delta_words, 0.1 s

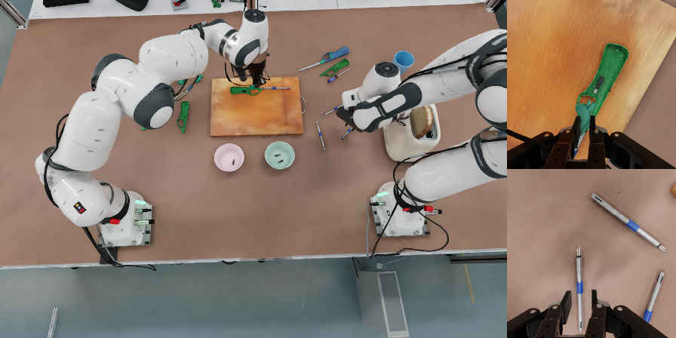R 396 1052 557, 0 100 -1, -74 0 67, 30. L 1 1026 748, 0 100 0, -44 0 90, 16. Camera 1098, -1 94 33, 100 1 0

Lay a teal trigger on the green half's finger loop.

R right 0 open 1 L left 5 down 19 away 4 ccw 2 close 16
